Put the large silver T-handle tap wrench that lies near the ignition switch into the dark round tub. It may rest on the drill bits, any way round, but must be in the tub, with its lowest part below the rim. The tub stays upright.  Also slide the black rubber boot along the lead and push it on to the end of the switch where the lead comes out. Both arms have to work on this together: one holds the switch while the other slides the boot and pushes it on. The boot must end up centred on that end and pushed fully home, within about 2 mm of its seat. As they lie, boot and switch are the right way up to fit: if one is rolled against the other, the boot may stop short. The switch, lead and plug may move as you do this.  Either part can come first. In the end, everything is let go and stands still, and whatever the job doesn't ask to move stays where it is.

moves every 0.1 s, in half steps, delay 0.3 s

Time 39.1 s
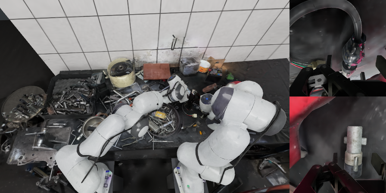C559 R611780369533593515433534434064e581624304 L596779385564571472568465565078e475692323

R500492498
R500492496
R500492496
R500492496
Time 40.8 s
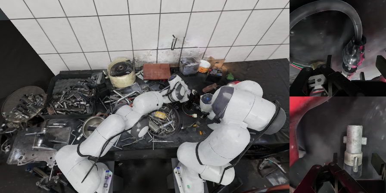C559 R611780369532594515433534433064e582625305 L596780385563572472568466565078e475693323

R498498502500498500500 L502500498500500500488
R498498502500498500486 L502500498500500500478
R498498500500498500486 L502500498500500500489
R498498500500498500486 L500500500500500500490
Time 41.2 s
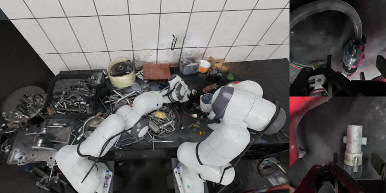C559 R611780369532594515433533433064e582625305 L596780385563572472568466565067e475693323

hold
hold
hold
hold
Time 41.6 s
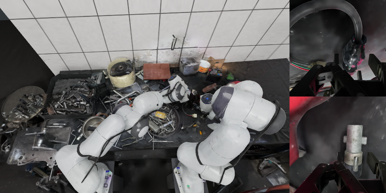C559 R611780369532594515434533433050e582625305 L596780385563572472568466565056e476693323

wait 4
R500500500500500502460 L500500500500500500460
R500500500500500502460 L500500500500500500460
R500500502500500502460 L500500500500500500460
R500502500500500500466 L500500500500500500461
R500502502500500500466 L500500500500500500465
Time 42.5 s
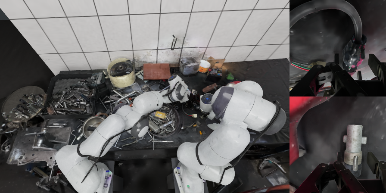C559 R611779369532594515434533433033e582624304 L596780385563572472568466565038e476693323

R500502502500500500466 L500500500500500500465
L500500500500500500465
hold
hold
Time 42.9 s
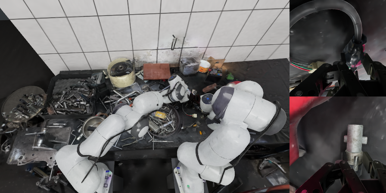C559 R611779369532594515434533433033e582624304 L596780385563572472568466565035e476693323

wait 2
L504500498
L507500493
L513498487
L518498480
L518500480
L518500480
L517500484
L517502484
L513502489
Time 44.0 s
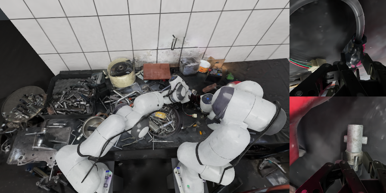C559 R611779369532594515434533433033e582624304 L598779382563572471568466565035e476693323

L513502489
L513504487
L511504491
L509504493
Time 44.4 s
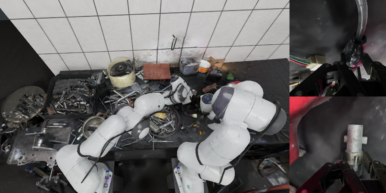C559 R611779369531594515434533433033e582624304 L600779381563572471568466565035e477693322

L506504495
L504504498
L504504498
L504504498
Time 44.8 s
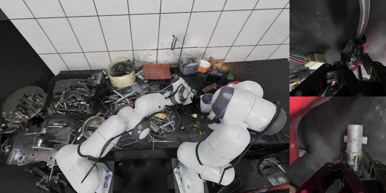C559 R611779369531594515434533433033e582624304 L601779379563572471568466565035e477693321

L504504498
L502504498
hold
hold
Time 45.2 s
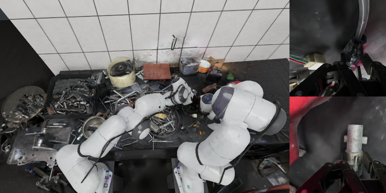C559 R611779369532594515434533433033e582624304 L601779380563572472568466565035e478693321

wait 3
L498500498
hold
L500500498
L500500496
L501500494
L503500492
L505500490
L507500487
L509500485
L511500483
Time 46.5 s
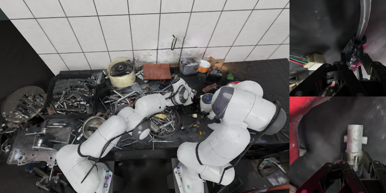C559 R611779369532594515434533432033e582625304 L602780379564572472567466565035e478693321

L510500481
L508500481
L509500483
R500500498502500498490 L509500483496502502490
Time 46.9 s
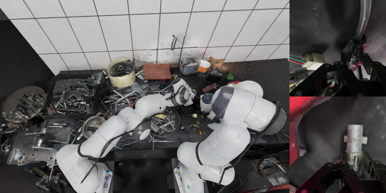C559 R611779369532594515434533433033e582625304 L603780378564572473567465565035e478693321

R498500500 L512500479
R496500502504500496490 L518500474496502504490
R496500502 L518500474496504502490
R494500505 L521500470494504503490
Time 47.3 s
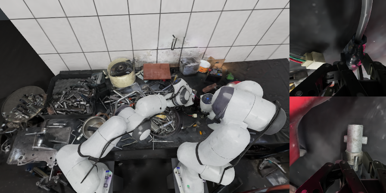C559 R611779369532593516434534433033e582625305 L603780378563572473567466566035e479693320

R492500505 L525500466494506503490
R491500507 L523500468494506501490
R489500509 L523500468494506501490
R491500509 L520502476496506498490
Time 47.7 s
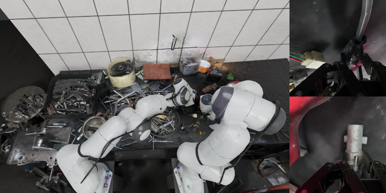C559 R611779369533593517434535434033e582625305 L603780378562574473567467566035e479693320

R489500507498500500490 L518500476498506496490
R489500507 L518500476498506496490
R489500507496500502490 L518500476499506494490
R489500507494498505490 L518500476499506494490
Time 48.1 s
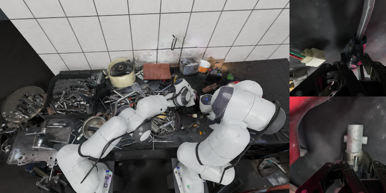C559 R611779369533593517434535434033e582625305 L604780377562574473568468566035e479693320

R489500507494498505490 L518502476501506492490
R489500507494498505490 L516502477501506492490
R489500507495498507490 L514502479501504492490
R488500505496498504490 L510500481499504494490
R488500505 L510500481497504494490
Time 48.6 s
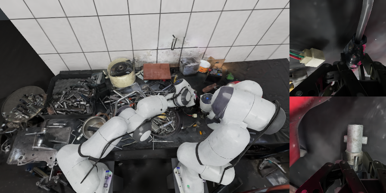C559 R611779370532594515433533433033e582625305 L605780376562574474568466565035e479693319

R488500505502498500490 L510500481497504494490
R488500505 L510500481496504496490
R488500505504498498490 L510500481496504496490
R488500505 L510500481494504499490
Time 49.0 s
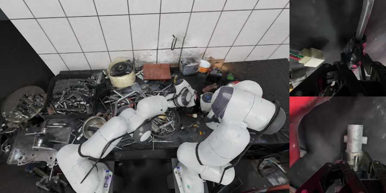C559 R611779370531594514433532433033e581625305 L605780376562574474568466565035e480693319

R488500505 L510500481494504499490
R488500505 L510500481494504499490
R488500505 L510500481494504499490
R488500505 L510500481496504498490
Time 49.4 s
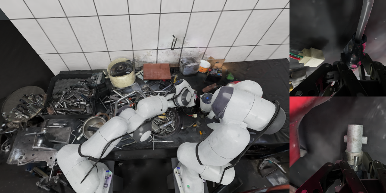C559 R611779370532593515434534433033e582625305 L605780376562574473568466565035e480693319

R488500505 L510500481496504498490
R486500505 L510500481496504498490
R486500505 L510500481496504498490
R486500505 L510500481496504498490
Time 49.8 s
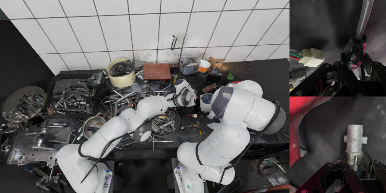C559 R611779370532593515434534433033e582625305 L605780376562573473568466565035e480694319

R488500505 L510500481496504498490
R488500505 L510500481496504498490
R488500505 L510500481496504498490
R488500505 L510500481496504498490
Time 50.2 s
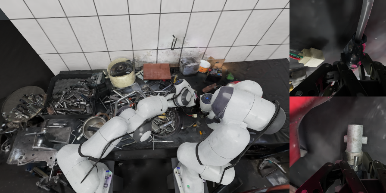C559 R611779370533593515434534433033e581625305 L605780376562573473568466565035e480694319

R488500505 L510500481496504498490
R492500503 L505500490498502498490
R496498498 L500500498500500500490
R496498498500498500528 L500500498500500500529
R496498498500498502528 L500500498500500500529
R496498498500498502528 L500500498500500500529
R498498498500498500522 L500500500500500500522
R504494500500500500509 L495496508500498500508
R508490499 L491494517
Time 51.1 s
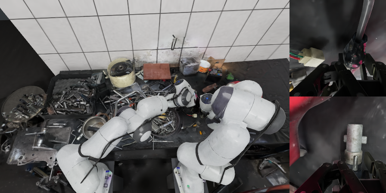C559 R610780370532594515434533433053e581625305 L606780375562574473569466565055e480694319

R510488501 L491492517
R510488499 L495490512
R510490497 L499490508
R508490497 L500490504
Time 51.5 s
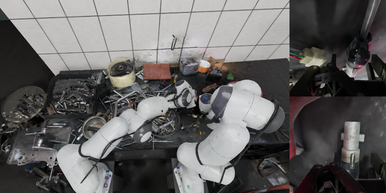C559 R610780370532594515434533432061e582625306 L605781375561574473569467564064e480694319

R506490495 L502494500
R502490498 L502496498
R496484496 L496496498
R492478495 L492492501
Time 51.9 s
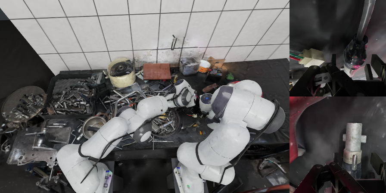C559 R611780370532594515434533433061e582625305 L605780376562574473568466565064e480694319

R483466487 L484484503
R477454484 L474476506
R462434483 L463468509
R452418484 L455462510
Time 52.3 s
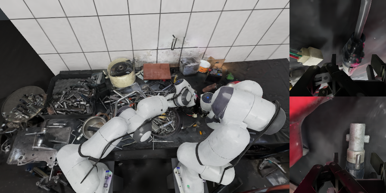C559 R612778371532594515434533433061e580624303 L605779377563573474567466565064e479692319

R452418482 L454464506
R446402479497500494500 L441454511
R438390479497500494500 L429444514500506500500
R448416480497498494500 L431446512500506500500
